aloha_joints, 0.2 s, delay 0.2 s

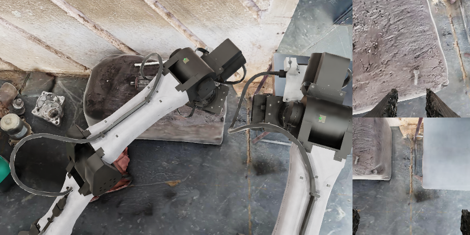R joints -13 76 98 -84 -7 -11, 271 -270 318, 48 2 -88, -1 -100 -2, 94. L joints -48 131 141 -82 -7 -29, 352 -124 198, 29 -14 -95, -31 -95 4, 28. Camera -55 -81 963, 42 3 -91, 7 -100 0
[-0.833, 2.290, 2.468, -1.434, -0.115, -0.510, 0.30, -0.229, 1.322, 1.710, -1.466, -0.122, -0.194, 1.00]

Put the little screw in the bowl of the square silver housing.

[-0.832, 2.307, 2.490, -1.466, -0.104, -0.519, 0.30, -0.229, 1.322, 1.710, -1.466, -0.122, -0.194, 1.00]
